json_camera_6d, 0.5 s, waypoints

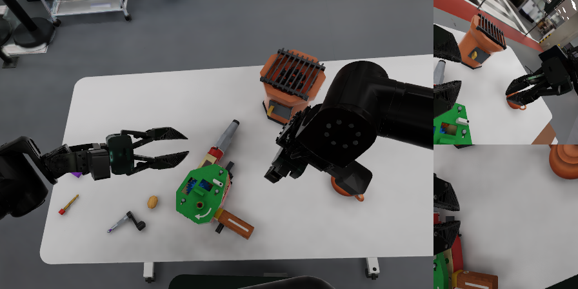R 133 57 758, -13 28 95, -53 79 -31, 15. L -75 2 733, 92 -11 39, 5 99 15, 28. Camera 854, -9 -42 -90
{"right": {"position": [0.133, 0.057, 0.758], "rotation": [0.839, 0.542, -0.048, -0.528, 0.791, -0.308], "gripper": 0.015}, "left": {"position": [-0.075, 0.002, 0.733], "rotation": [0.399, 0.120, -0.909, 0.054, 0.987, 0.154], "gripper": 0.028}}

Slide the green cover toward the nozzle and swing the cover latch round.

{"right": {"position": [0.133, 0.057, 0.759], "rotation": [0.839, 0.542, -0.047, -0.528, 0.791, -0.307], "gripper": 0.015}, "left": {"position": [-0.048, 0.020, 0.753], "rotation": [0.480, 0.056, -0.876, -0.319, 0.941, -0.114], "gripper": 0.029}}
